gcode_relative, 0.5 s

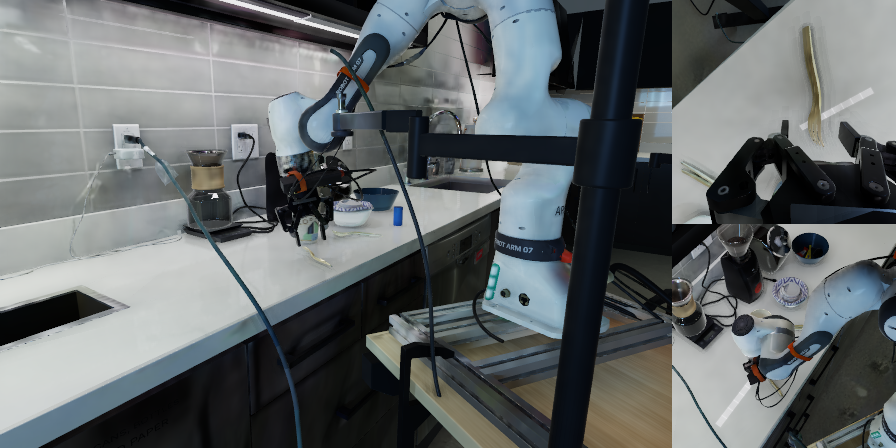R 380 307 43, -1 -17 -98, 8 98 -17, 61. Camera -613 651 330, 90 -37 -23, -38 -92 0

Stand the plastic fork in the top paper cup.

G91 G1 X-1.4 Y-1.2 Z-14.7 A-1.0 B0.1 C0.2 S32.3
